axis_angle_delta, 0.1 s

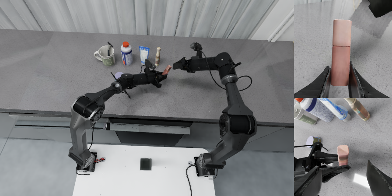R 420 -148 175, 39 67 -63, 31 -74 -60, 55. L 421 -76 94, 45 -83 -32, -84 -52 17, 20. Camera -109 8 795, 48 0 -88, 3 -100 2

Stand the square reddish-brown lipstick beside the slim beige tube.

right position: -0.9 2.5 -0.3; rotation: 0.94 -0.31 0.10 4.6; gripper: 5.4
left position: 0.1 0.0 1.4; rotation: -0.23 -0.97 0.01 2.4; gripper: 0.0
